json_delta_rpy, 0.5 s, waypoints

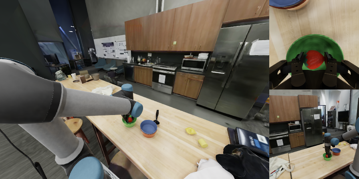R 398 58 41, 0 0 -100, -93 36 0, 44. Camera -36 -260 576, 77 46 -44, 50 -87 -5

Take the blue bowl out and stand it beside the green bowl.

{"arm": {"position": {"x": -1.8, "y": -1.2, "z": 52.5}, "grip": 0.68}}
